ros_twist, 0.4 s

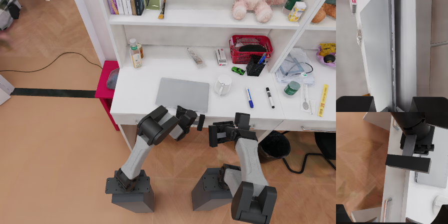R 240 -242 84, 53 33 -78, 82 3 57, 46. L 414 -33 16, 89 -16 -43, -42 12 -90, 12. Camera -170 47 959, 51 -2 -86, -3 -100 0

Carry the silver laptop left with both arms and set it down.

right_twist: {linear: {x: 0.000, y: 0.000, z: 0.000}, angular: {x: 0.00, y: 0.00, z: 0.00}}
right_gripper: {position: 0.046}
left_twist: {linear: {x: -0.023, y: 0.007, z: 0.043}, angular: {x: -0.06, y: -0.29, z: 0.01}}
left_gripper: {position: 0.000}
